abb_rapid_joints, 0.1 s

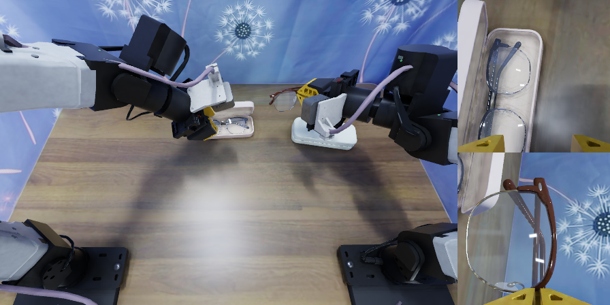R joints 11 73 26 20 -36 -91, 316 -149 156, 59 72 -35, 42 9 90, 2. L joints -34 90 54 -20 21 40, 281 47 109, 23 -59 -78, -97 -20 -14, 34. Camera -14 12 498, 48 -1 -87, -1 -100 0
T_ROB_R: MoveAbsJ [10.7,72.7,26.4,19.6,-36.5,-91.3], vmax, fine, tool0;
T_ROB_R: g_MoveTo 1.5;
T_ROB_L: MoveAbsJ [-34.3,89.7,53.8,-20.3,21.2,40.3], vmax, fine, tool0;
T_ROB_L: g_MoveTo 33.7;

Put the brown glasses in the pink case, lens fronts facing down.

T_ROB_R: MoveAbsJ [13.9,76.6,23.0,30.2,-41.0,-95.0], vmax, fine, tool0;
T_ROB_R: g_MoveTo 0.0;
T_ROB_L: MoveAbsJ [-29.3,91.1,60.4,-27.1,34.6,35.2], vmax, fine, tool0;
T_ROB_L: g_MoveTo 33.4;
